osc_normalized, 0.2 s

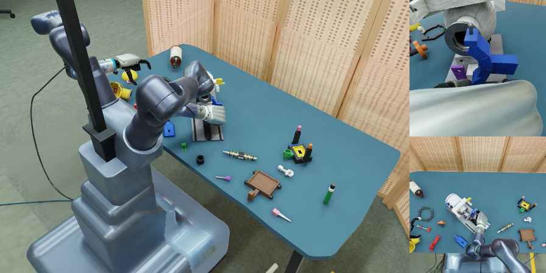R 444 26 46, 43 77 -47, 81 -56 -18, 15, tips -9 94 114, -27 109 145, -30 77 98, -43 78 81, -58 81 72. L 337 373 128, 37 -45 -82, 93 13 35, 95, tips -1 68 140, 11 148 149, 17 78 90, 32 83 76, 51 85 69. Camera -399 -758 994, 52 50 -69, 70 -71 1

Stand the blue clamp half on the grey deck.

[0.020, 0.020, -0.011, 0.000, 0.000, 0.000, 1.00, 0.000, 0.000, 0.000, 0.000, 0.000, 0.000, 0.000, 0.000, 0.000, 0.000, 0.000, 0.000, 0.000, 0.000, 0.000, 0.000, 0.000, 0.000, 0.000, 0.000, 0.000, -0.99, 0.000, 0.000, 0.000, 0.000, 0.000, 0.000, 0.000, 0.000, 0.000, 0.000, 0.000, 0.000, 0.000, 0.000, 0.000]
